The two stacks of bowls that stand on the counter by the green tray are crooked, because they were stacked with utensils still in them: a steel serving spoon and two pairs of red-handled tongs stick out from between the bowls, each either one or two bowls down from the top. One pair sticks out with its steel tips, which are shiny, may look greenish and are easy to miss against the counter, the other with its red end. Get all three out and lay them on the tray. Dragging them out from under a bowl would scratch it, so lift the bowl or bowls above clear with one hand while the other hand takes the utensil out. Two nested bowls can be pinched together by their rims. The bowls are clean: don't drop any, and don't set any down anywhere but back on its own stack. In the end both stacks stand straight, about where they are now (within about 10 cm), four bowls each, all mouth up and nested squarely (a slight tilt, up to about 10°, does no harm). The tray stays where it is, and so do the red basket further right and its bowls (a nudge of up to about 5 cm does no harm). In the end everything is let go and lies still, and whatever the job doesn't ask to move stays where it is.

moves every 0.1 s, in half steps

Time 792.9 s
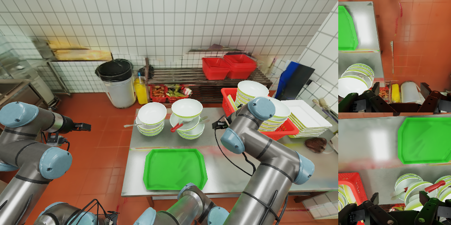C545 R571643360498589545400499497087 L388640354498587549400500497088

L510510518498502499460
L519520536494502495460
L541540573489506491460
L557556604483508486490
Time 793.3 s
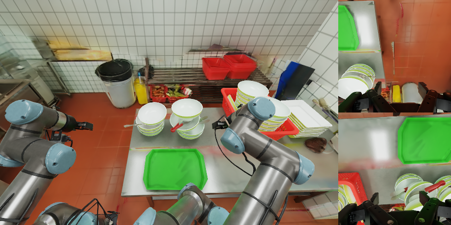C545 R571643360498589545400499497087 L390642358500588547400501498073

L573570630480512483463
L583582648477512480479
L588588659477514478494
L590592665477514478500
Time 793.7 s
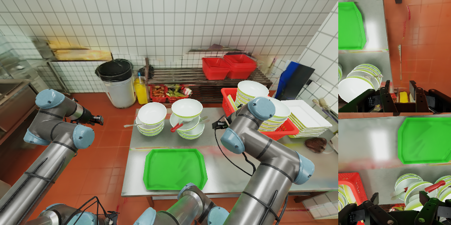C545 R571643360498589545400499497087 L400651375509592539400509503045

L593592668477514478500
L593594670475514478500
L593594670475514478500
L593594670475514478500
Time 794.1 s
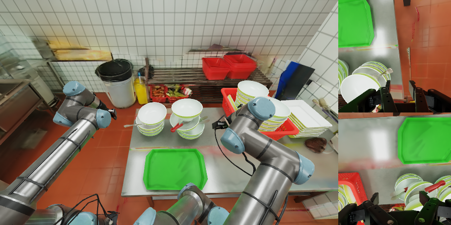C545 R571643360498589545400499497087 L411662395520594528402518507044

L593594670475514478500
L593594670475514478500
L593596670474514477500
L593596668474514477500
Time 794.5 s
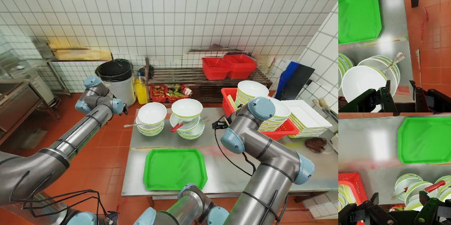C545 R571643360498589545400499497087 L422674416530594517405528510044

L589592661475514478500
L584586652477512480500
L567570624481510485500
L552556597486508488500
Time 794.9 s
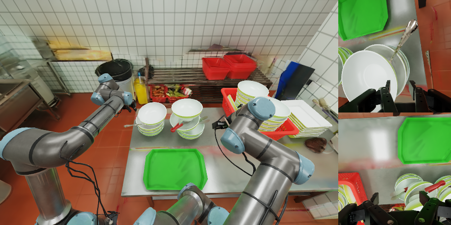C545 R571643360498589545400499497087 L432684434538592506408537512044

L534538563491504492500
L520524538494502495500
L510512520
L505506511
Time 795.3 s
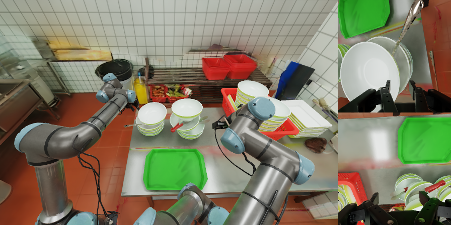C545 R571643360498589545400499497087 L435687440540592503409540512044

L504502505
L503502503
hold
hold
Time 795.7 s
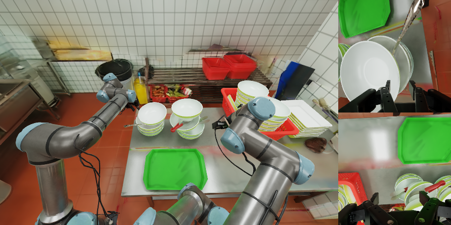C545 R571643360498589545400499497087 L435687440540591502409540512044

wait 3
L507518502
L514536504499502498500
L522554504
L528568504
L528566502
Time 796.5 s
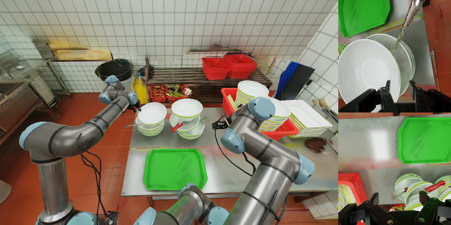C545 R571643360498589545400499497087 L438693441541591502409540513044

L525562501
L519546501
L513532500
L506518500500500500460
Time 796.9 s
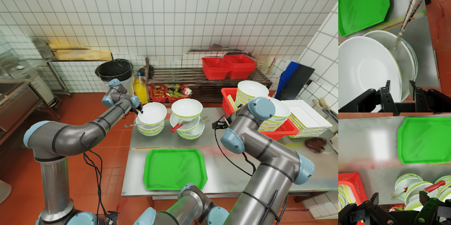C545 R571643360498589545400499497087 L440698441541591502410541513044

L502510499500500500460
L500504500500500500460
hold
L498500499500500500463
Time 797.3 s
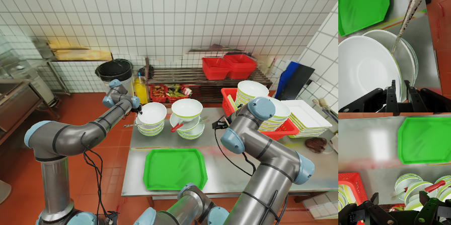C545 R571643360498589545400499497087 L441699441541591502410541513014

L498498499500500500478
L498498499500500500493
L498498499500500500495
L498498499500500500495
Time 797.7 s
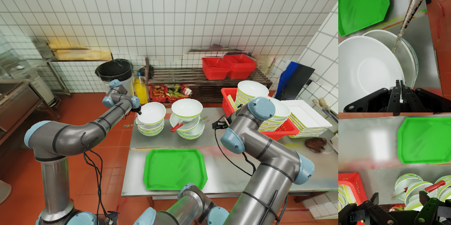C545 R571643360498589545400499497087 L441699441541591502410541513005

R482508510496504501460 L498478499501500502495
R463514517494508502460 L498456499499500504495
R428530537489514505460 L494420500498500507495
R395544553483522507490 L492388500497500509496
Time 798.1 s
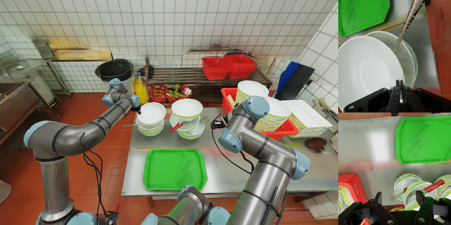C545 R567644362498590543400498500067 L440696441540592501409540512004

R366558568478528511460 L466374504497500511496
R344566579476532511473 L439370504497500511496
R331570585474534510485 L398398508497500511496
R324572587474536510484 L366424512498500509496
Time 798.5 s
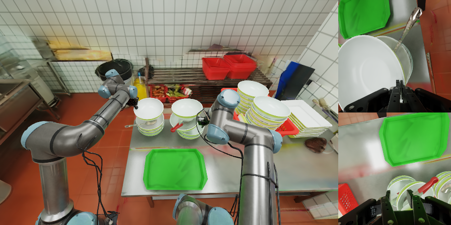C545 R550652371498594534401494513036 L434683441536593499407535512004

R320572588472536511493 L343450514498500507496
R318574589472536511500 L329470516498500507496
R316574589472536511500 L321482517498500507496
R316574589472536513500 L317486518498500507496
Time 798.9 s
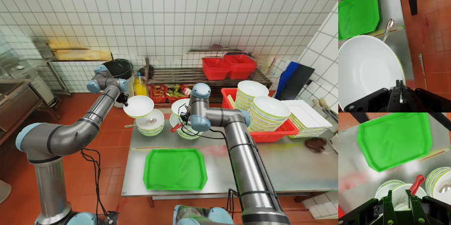C545 R528661382498597523405491529031 L414678443533594498406533511004

R316574589472538513500 L317490516
R315576587472538513500 L317490516
R315576587472538511500 L327492515499500504496
R315576587470536511500 L337492514
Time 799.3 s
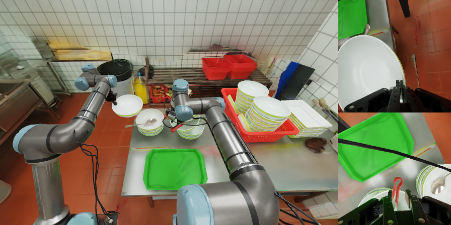C545 R506670393496599512411491545031 L393678445531595498406531511004

R315576587470536511500 L367492511
R315576587471536513500 L394492509499500504496
R315576587471536513500 L428494505
R315576587472538513500 L457494503
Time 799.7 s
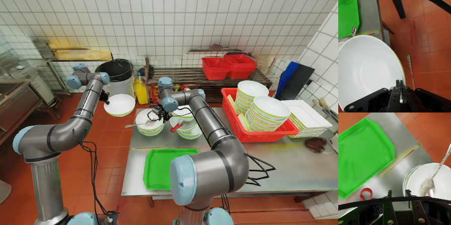C545 R484678404491600500419493559031 L379677447530595497405530511004

R317576587472538513500 L475496501
R317576587472538513500 L488496502
R326572582472534513500 L494496500
R337568577474532510500 L496496501
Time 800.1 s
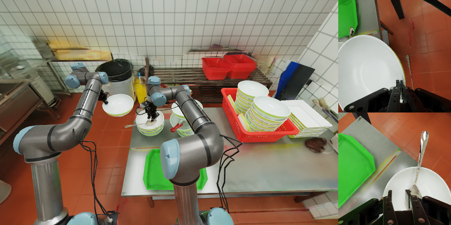C545 R463687415485598491430496571031 L377677447529596497405529511004

R370556560478526509500
R397544548483520507500
R434530530489512503500
R460518519494508502500
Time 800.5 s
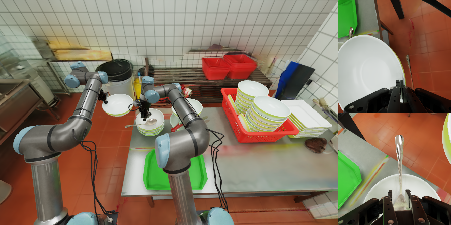C545 R450693421481597485437500577031 L377677447529596497405529511004

R478510509
R489506503
R494504502
R496502499
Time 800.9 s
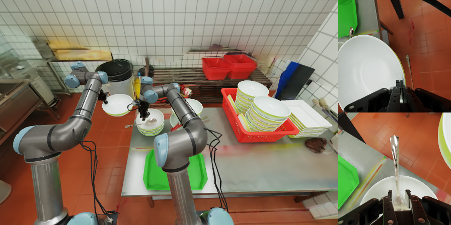C545 R448693422481597485438500578031 L377677447529596497405529511004

hold
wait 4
R498522499500496500500
R493546498500492500500
R488570493500492500500
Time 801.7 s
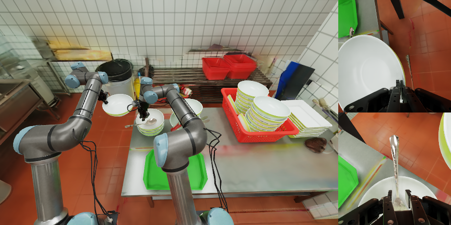C545 R447696422481597484437500578031 L377677447529596497405529511004

R484586490500492500500
R486584490499494498500
R486578490
R491556492499498498468
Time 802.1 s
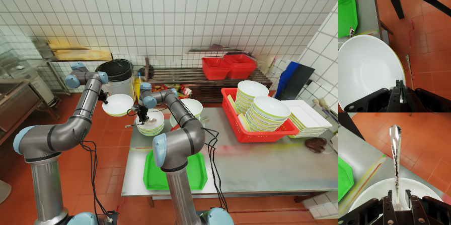C545 R445705420481597484435500576031 L377677447529596497405529511004

R494536495500498500468
R499520496500498500468
R499510498
R501504498500500500480
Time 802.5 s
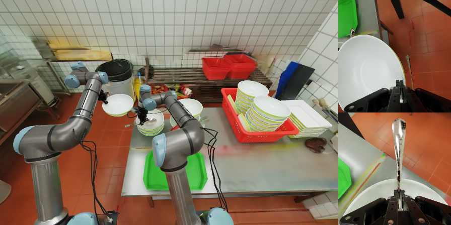C545 R445708420482597484434500575008 L377677447529596497405529511004

R501500498500500500492
R501500498500500500492
R501500498500500500492
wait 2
R501470498
R502444499
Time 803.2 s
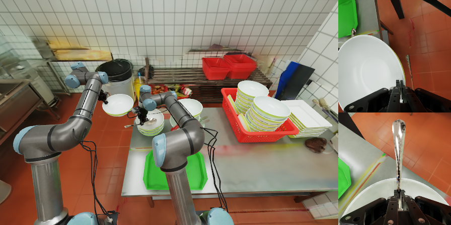C545 R445708420482597484434500575008 L377677447529596497405529511004

R502402499
R501364502
R500340500 L520500496
R500326500 L539500492499500498496
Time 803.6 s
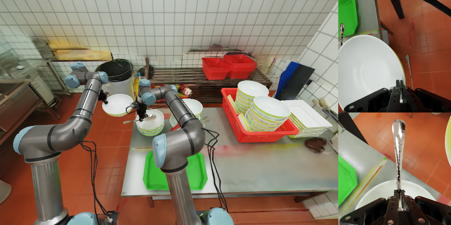C545 R445695420482597483434500575008 L378677447529596497405529511004

R506318494501502498492 L578500487499500496496
R515314487 L609502480498500494496
R550332460503514491492 L637500475498500492496
R585350435506524486492 L655502472497500490496
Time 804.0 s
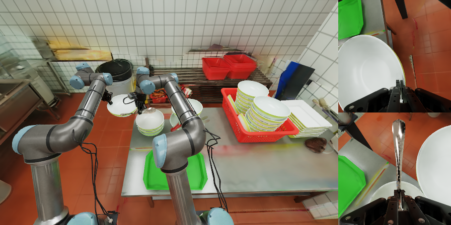C545 R446674418483597484436501577008 L389677445531595497406531511004

R620374407509534481492 L664504469497500490496
R646394389510540476492 L668506470497500490496
R662410378511544474492 L668510468498500492496
R668420372511546474492 L666516468498500494496
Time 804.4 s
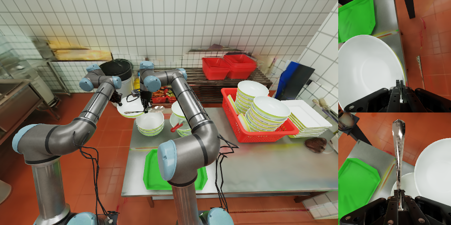C545 R462660406490599490448504586008 L409677441534594496407534511004

R674444366512548471492 L662524470
R676466363512550471492 L658530471499500496496
R671512367512548471492 L641534474
R666552372511546474492 L625536477
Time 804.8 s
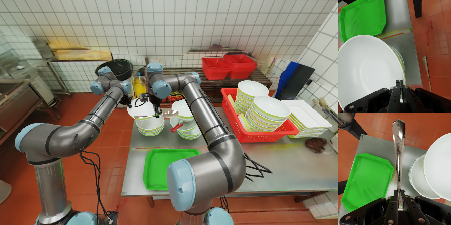C545 R483656391500600495467505594008 L427680438536593496407536511004

R647600386510540476492 L588528482
R631636400508536479492 L557520487
R607668417507530483492 L533512492
R589688429506526486492 L517508495
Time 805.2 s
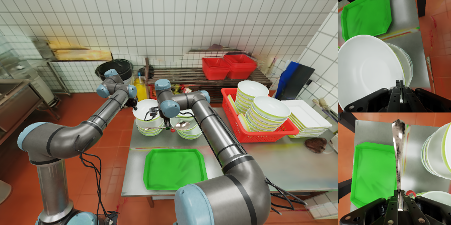C545 R499671378509600498482504598008 L436683436536593495407536511004

R576700439507522488492 L510504497
R567706446505518488492 L504504499
R564708449505518490492
R561710452503516491492
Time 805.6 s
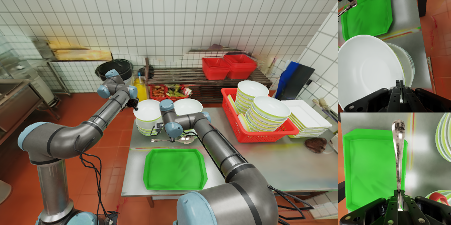C545 R507696372514599499491502600008 L437683436536593495407536511004

R559704453503516491492
R556698456503514491492
R547664463504512493492
R539630469502510493492
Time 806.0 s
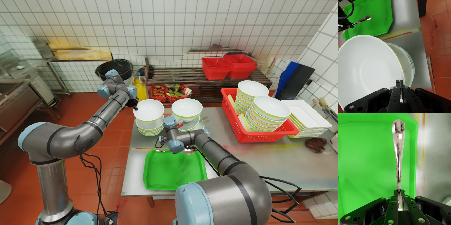C545 R513719367517599500497501600008 L437683436536593495407536511004

R527586479501508496492
R517552487
R510526493
R505512496
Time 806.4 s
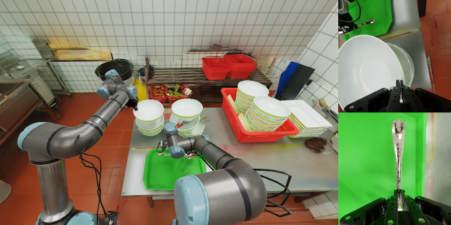C545 R516727365518598499499501600008 L436683436536593495407536511004

R504506499
hold
hold
hold
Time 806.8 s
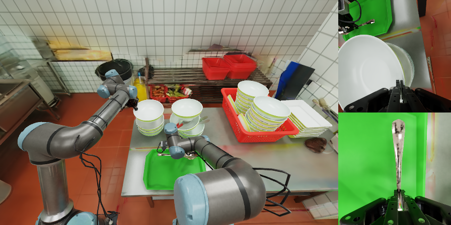C545 R516728365519598499500501600008 L437683436536593495407536511004

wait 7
R498510501 L500516500
R498520501502498499492 L500532500
R497536503 L500556500
R498550501 L500574500
R498552501 L498582501
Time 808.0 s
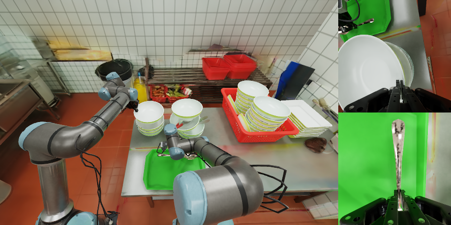C545 R516731365519598500499500600008 L437689436536593496407536511004

R499550498 L498586501
R499544498 L498576501
R501540498 L500564500
R501530498 L500544500
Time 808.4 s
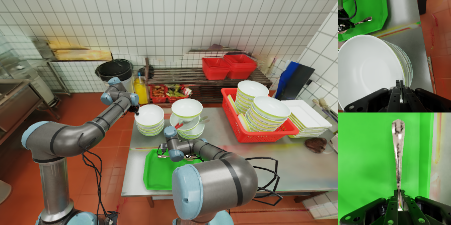C545 R516736366519598500499500600008 L437698437536593495407536511004

R501522498 L500528500
R501514498500500500521 L499516498499500498540
R501508498500500500521 L499508498499500498540
R501504498500500500521 L499502498499500498540
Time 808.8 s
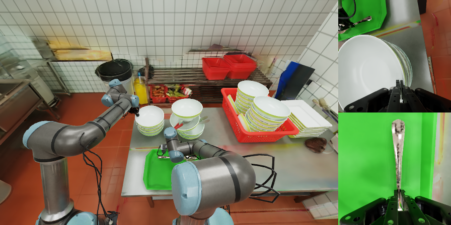C545 R516738365519598501499500600011 L437700437536593495408537511007

R499500498500500500521 L498498501499500498540
R499498498500500500515 L498498501500500500534
L498498501500500500519
hold
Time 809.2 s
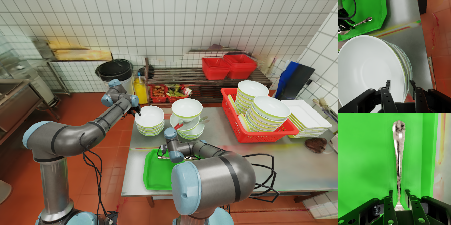C545 R516739365519598500499500600029 L437701437537593495408537511044

hold
hold
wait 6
R501474502 L490474501
R501448502 L482450501
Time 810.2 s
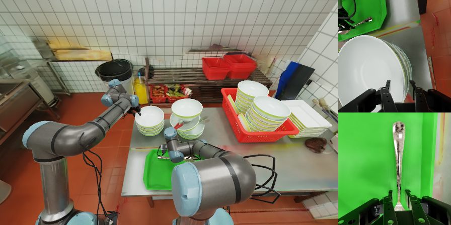C545 R516737365519598501499500600029 L436700437537593495408537510044

R506406498500498500535 L491412498498496501500
R513372494501496502535 L507382496498492499500
R535348483499492502535 L562384485494482500500
R556334471497488505535 L616396475491474498500
